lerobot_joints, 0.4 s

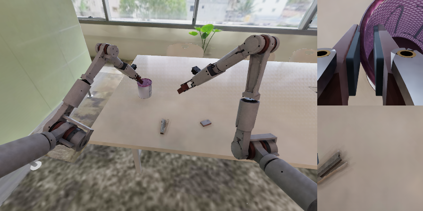R joints 158 -95 -92 -92 23 122 -12, 648 -127 221, 52 38 -76, 59 -81 0, 78. L joints -148 -98 116 -67 -25 82 6, 860 110 140, 50 -40 -77, -63 -78 0, 9. Torso joints 633. Base. Head 0 40. Camera 111 1 569, 77 -1 -64, -1 -100 0
{"right_j1.pos": 158.4, "right_j2.pos": -95.2, "right_j3.pos": -91.5, "right_j4.pos": -91.8, "right_j5.pos": 22.6, "right_j6.pos": 122.3, "right_j7.pos": -12.4, "right_grip.pos": 100, "left_j1.pos": -148.1, "left_j2.pos": -98.1, "left_j3.pos": 115.8, "left_j4.pos": -66.6, "left_j5.pos": -25.2, "left_j6.pos": 82.2, "left_j7.pos": 5.8, "left_grip.pos": 12, "t1.pos": 633.2, "forward.pos": 0.0, "left.pos": 0.0, "turn_left.pos": 0.0, "pan.pos": 0.0, "tilt.pos": 40.1}

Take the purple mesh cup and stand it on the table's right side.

{"right_j1.pos": 161.3, "right_j2.pos": -98.8, "right_j3.pos": -92.1, "right_j4.pos": -83.2, "right_j5.pos": 22.8, "right_j6.pos": 117.6, "right_j7.pos": -15.8, "right_grip.pos": 100, "left_j1.pos": -140.9, "left_j2.pos": -98.1, "left_j3.pos": 123.1, "left_j4.pos": -84.5, "left_j5.pos": -25.0, "left_j6.pos": 89.8, "left_j7.pos": -2.4, "left_grip.pos": 0, "t1.pos": 633.2, "forward.pos": -0.1, "left.pos": 0.0, "turn_left.pos": 0.0, "pan.pos": 0.0, "tilt.pos": 40.0}
